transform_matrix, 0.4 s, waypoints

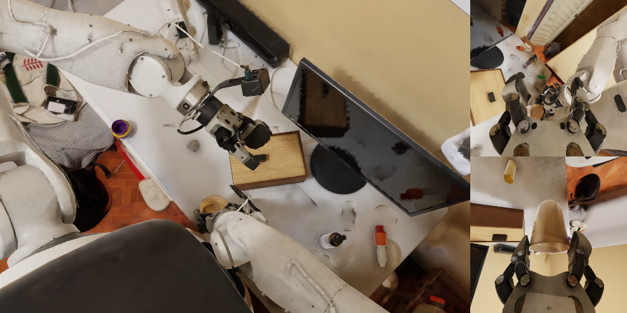R 230 118 133, -1 40 -92, -97 22 10, 80. L 360 128 357, 27 -92 -29, -61 -40 68, 83. Camera 200 -2 1041, 17 22 -96, 79 -61 0
right matrix: -0.240 -0.971 -0.011 0.230 -0.893 0.216 0.396 0.118 -0.382 0.105 -0.918 0.133; gripper: 0.080
left matrix: 0.741 -0.614 0.271 0.360 0.005 -0.399 -0.917 0.128 0.671 0.681 -0.293 0.357; gripper: 0.083

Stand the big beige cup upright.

right matrix: -0.185 -0.982 0.039 0.225 -0.917 0.187 0.353 0.126 -0.354 0.029 -0.935 0.114; gripper: 0.040
left matrix: 0.741 -0.614 0.271 0.361 0.004 -0.401 -0.916 0.129 0.671 0.680 -0.295 0.357
